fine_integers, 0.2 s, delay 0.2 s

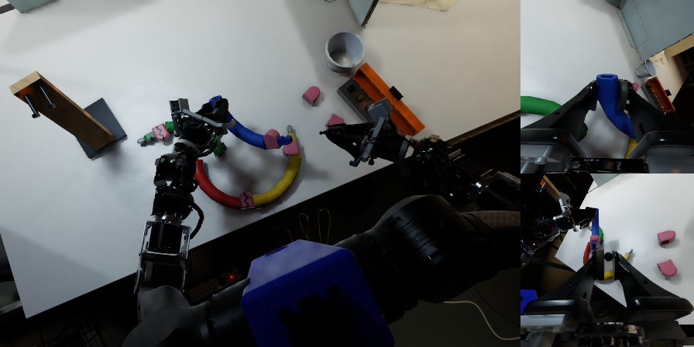R 220 -213 182, 68 63 -37, 38 -74 -56, 12. L 392 -12 128, 62 -65 -45, -37 -74 56, 30. Camera 93 12 919, 14 -6 -99, -41 -91 0
22015,-21274,18182,-21302,-1087,-11140,1201,39229,-1246,12830,21915,-1501,10010,2988

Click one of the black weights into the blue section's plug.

22541,-17269,18099,-20072,-934,-11447,0,39234,-1266,12843,21914,-1517,10026,0
